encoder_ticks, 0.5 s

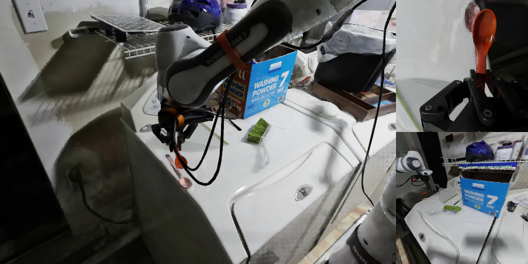R joints 1 9 23 -125 -8 135 46, 510 227 77, 2 0 -100, 27 96 0, 18. Camera 5 511 539, 66 -48 -57, -57 -82 3
2064,2145,2311,626,1961,3579,2571,18

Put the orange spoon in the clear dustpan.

2053,2158,2265,685,1979,3521,2783,0
